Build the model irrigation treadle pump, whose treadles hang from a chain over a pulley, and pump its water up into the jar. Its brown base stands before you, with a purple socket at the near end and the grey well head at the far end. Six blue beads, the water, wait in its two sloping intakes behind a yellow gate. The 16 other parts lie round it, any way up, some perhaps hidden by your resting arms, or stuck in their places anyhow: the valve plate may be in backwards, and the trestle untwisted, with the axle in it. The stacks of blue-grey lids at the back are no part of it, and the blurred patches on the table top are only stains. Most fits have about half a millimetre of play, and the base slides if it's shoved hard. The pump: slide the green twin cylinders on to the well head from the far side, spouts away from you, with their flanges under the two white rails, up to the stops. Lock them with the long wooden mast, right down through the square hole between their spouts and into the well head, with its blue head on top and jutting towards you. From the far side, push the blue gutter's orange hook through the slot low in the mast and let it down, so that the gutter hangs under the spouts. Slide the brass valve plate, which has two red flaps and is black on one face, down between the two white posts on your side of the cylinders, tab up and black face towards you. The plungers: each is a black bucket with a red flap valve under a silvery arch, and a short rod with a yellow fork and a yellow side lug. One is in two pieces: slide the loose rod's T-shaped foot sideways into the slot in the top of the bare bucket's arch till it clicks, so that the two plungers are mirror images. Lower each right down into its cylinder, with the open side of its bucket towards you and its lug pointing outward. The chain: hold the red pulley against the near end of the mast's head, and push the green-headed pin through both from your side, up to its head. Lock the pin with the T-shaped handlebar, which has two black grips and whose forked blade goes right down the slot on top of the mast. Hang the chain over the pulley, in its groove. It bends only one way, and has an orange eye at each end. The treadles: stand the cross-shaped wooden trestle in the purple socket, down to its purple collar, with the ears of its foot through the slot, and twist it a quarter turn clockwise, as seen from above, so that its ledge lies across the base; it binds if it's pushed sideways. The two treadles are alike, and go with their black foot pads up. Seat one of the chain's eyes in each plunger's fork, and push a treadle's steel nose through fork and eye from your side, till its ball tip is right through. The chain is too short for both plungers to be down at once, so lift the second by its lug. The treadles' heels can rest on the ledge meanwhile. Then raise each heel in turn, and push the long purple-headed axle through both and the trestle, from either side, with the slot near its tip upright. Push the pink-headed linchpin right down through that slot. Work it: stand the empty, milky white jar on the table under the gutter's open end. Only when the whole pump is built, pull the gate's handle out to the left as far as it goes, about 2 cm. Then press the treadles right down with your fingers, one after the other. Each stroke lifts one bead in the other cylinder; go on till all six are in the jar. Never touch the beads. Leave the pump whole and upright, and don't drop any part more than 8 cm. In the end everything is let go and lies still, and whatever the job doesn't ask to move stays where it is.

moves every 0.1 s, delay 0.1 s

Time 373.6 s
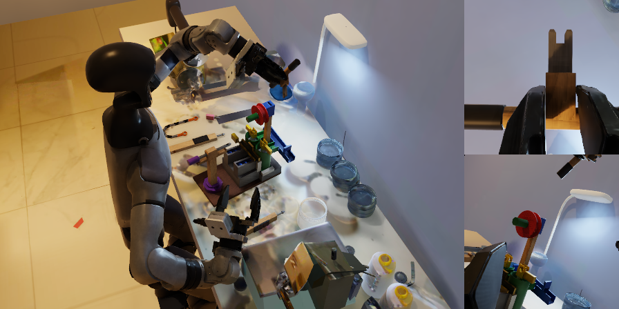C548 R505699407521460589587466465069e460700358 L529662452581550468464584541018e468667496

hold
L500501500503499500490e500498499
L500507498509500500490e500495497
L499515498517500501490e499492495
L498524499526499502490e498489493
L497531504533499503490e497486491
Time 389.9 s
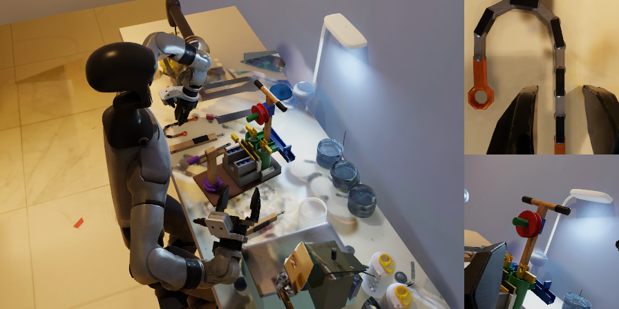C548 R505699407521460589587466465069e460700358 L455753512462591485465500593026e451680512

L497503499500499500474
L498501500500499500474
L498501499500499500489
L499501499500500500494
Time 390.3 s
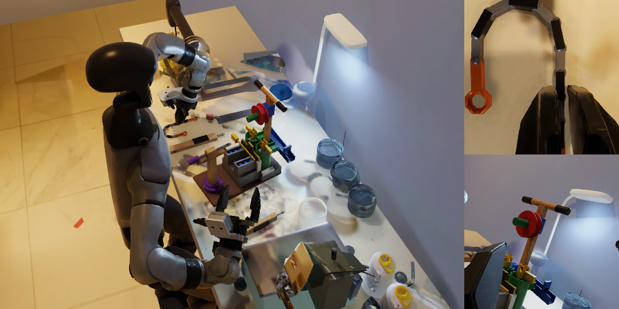C548 R505699407521460589587466465069e460700358 L454754512462591485464500593006e450680513

L499501499499500500494
L499501500499500500494
hold
L498501501
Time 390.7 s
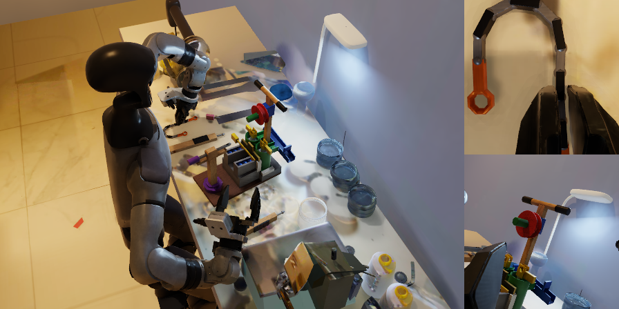C548 R505699407521460589587466465069e460700358 L455754512463591484463501593006e450680513

hold
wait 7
L499501501501500500514
L499501501501500500507
hold
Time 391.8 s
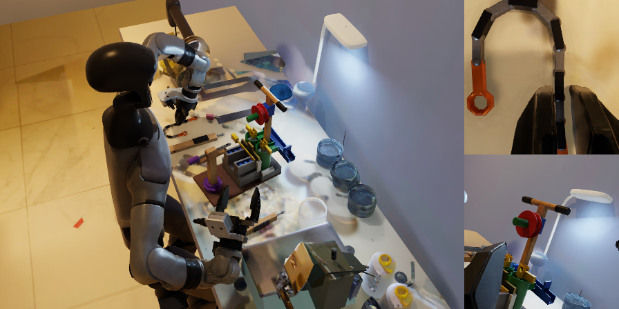C548 R505699407521460589587466465069e460700358 L454754512462591485464500593012e450680513

hold
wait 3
L499500499
L498501498
L497501498
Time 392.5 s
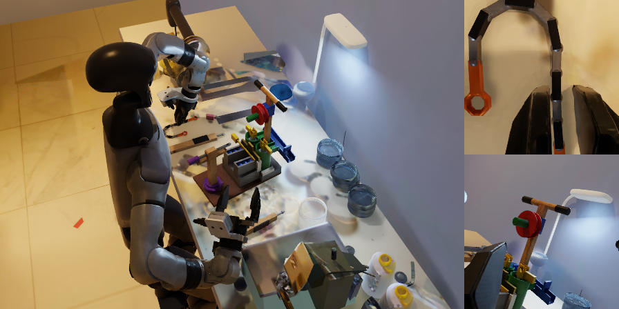C548 R505699407521460589587466465069e460700358 L454754512463592486464500593013e450680513

L496502498
L496502498499499501487
L496502498499499501487
L496502500500500502494
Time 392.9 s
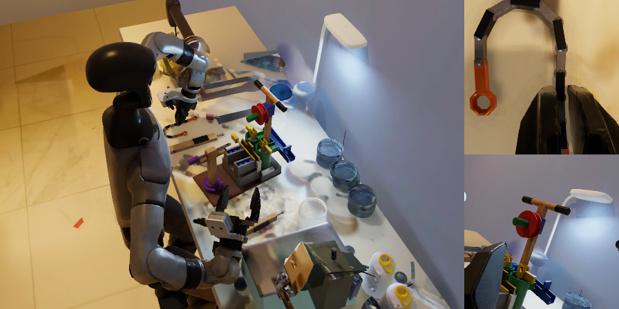C548 R505699407521460589587466465069e460700358 L455754511464592485464501593007e449680513

L496502500500500502494
L495502500500500502494
L495502500
L495502500
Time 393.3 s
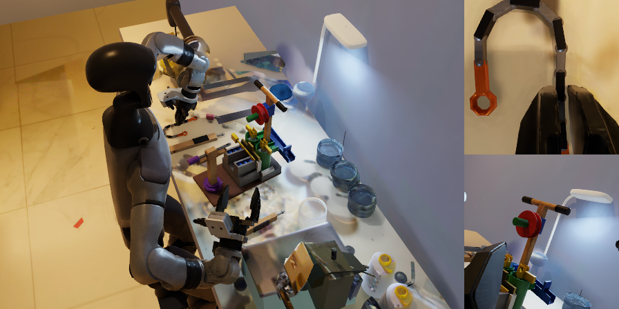C548 R505699407521460589587466465069e460700358 L455754511464592485464501593007e450680513

L495502500
L495502500
L496502500
L496502500
L496502500
L495502500
L495502500500499502514
L495502500500500502507
L496502499
L497502498
L496502498
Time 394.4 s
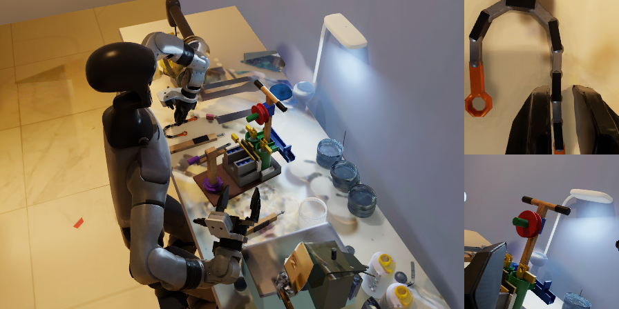C548 R505699407521460589587466465069e460700358 L454754512463592486464500593013e450680513

L496502498
L496502498
L498500499
L499499499499500500500
L500498499
L500498499
L500498499
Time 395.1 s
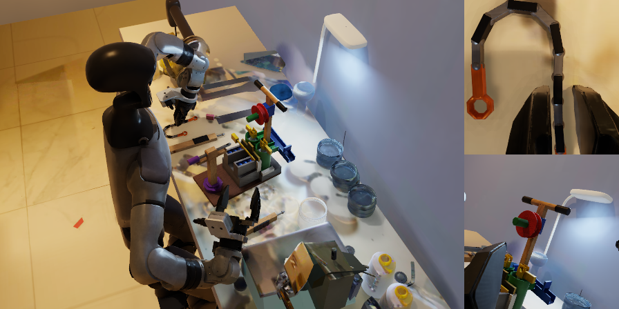C548 R505699407521460589587466465069e460700358 L454754512463592485464501593013e449680513

L499499499
hold
hold
hold
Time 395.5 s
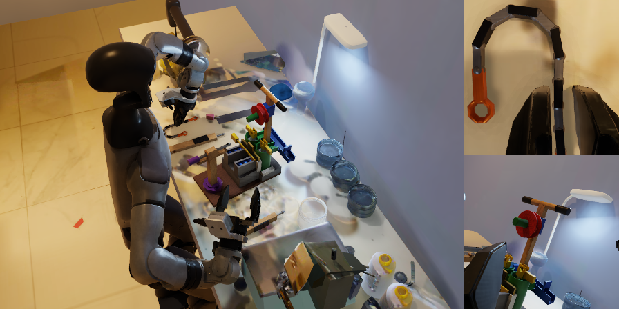C548 R505699407521460589587466465069e460700358 L453754511463591484464501593013e449680513

hold
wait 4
L500500499
L500501498
L500501498500500499487
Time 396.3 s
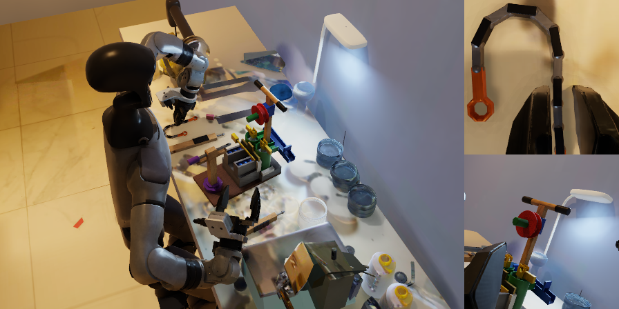C548 R505699407521460589587466465069e460700358 L453754512463592485464501593013e449680513

L501501498500499499487
hold
L502500499
L502500499
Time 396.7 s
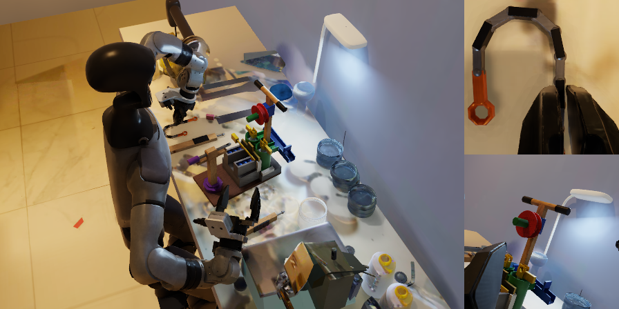C548 R505699407521460589587466465069e460700358 L453754511463592485464501593005e449680513

hold
L502500499
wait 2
L501494499
L501488500
L499484499
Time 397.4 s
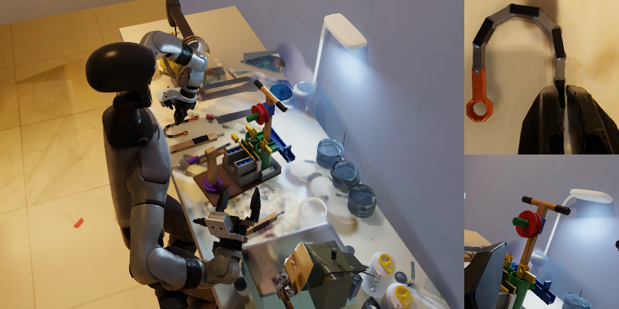C548 R505699407521460589587466465069e460700358 L454753511464592486464501593005e448679513

L497483498
L497489498
L497495498
L497500498
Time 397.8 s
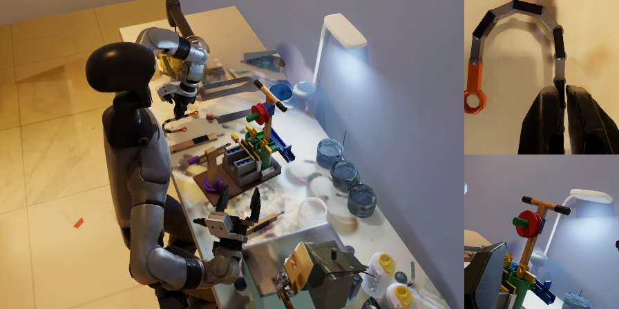C548 R505699407521460589587466465069e460700358 L454748511464592485464501593005e447676513

L498500499
hold
hold
hold
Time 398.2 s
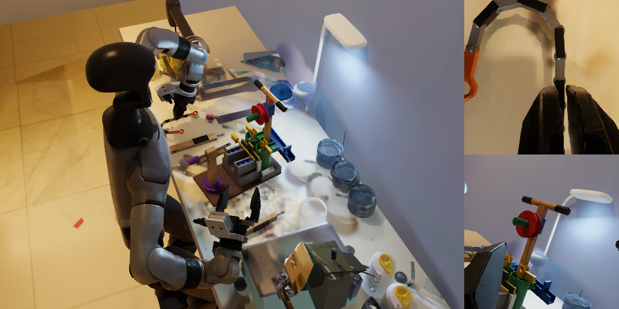C548 R505699407521460589587466465069e460700358 L454748511464592485464500593005e446677513

hold
hold
hold
hold
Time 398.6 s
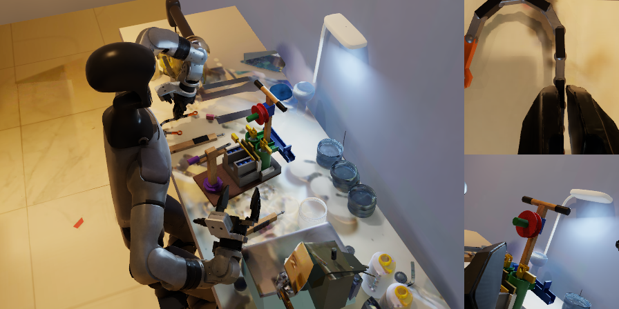C548 R505699407521460589587466465069e460700358 L454748511464592485463501593005e446677513

hold
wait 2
R505496506503498502500 L506496494497498499496
R511491512505496504500 L511492488494496498496
R516486522506492508500 L518488481491493496496
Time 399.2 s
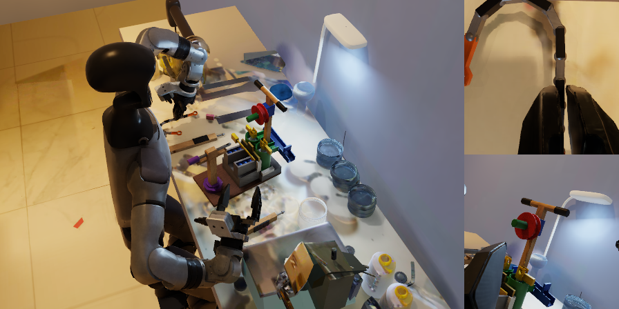C548 R506698408520459589588467465069e461700359 L454747510464592483463502593005e447676513

R519485527506490511500 L523486478489491495496
R516488524505492510500 L519488481490492497496
R514490525504492510488 L518489483490492497496
R513488530503491510488 L518488483489491496496
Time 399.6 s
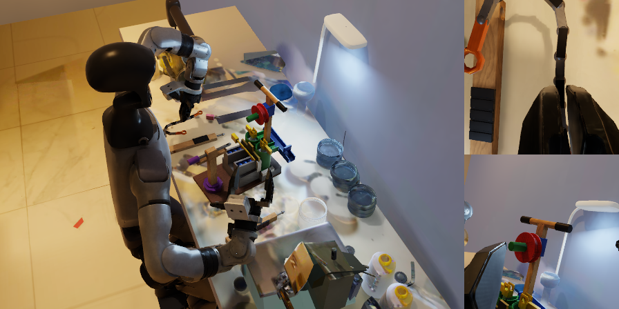C548 R512692417515454587594478473067e468701361 L460743504469590470455515588005e449675512

R514485535502489510493 L520487481488490495496
R508492523500492508500 L515491487492493496496
R506493524499492507491 L515491487492494496496
R506490529498491506491 L516491487491493496496
